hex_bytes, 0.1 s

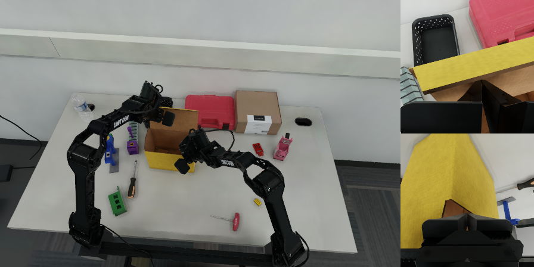R -52 949 518, -58 70 42, -59 0 -81, 0. L -166 874 668, 20 83 53, 93 0 -36, 0. Camera 1136, 2 84 55, 100 -2 0

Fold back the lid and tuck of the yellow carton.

804804800800800800FFF8347E983A800800800FFF
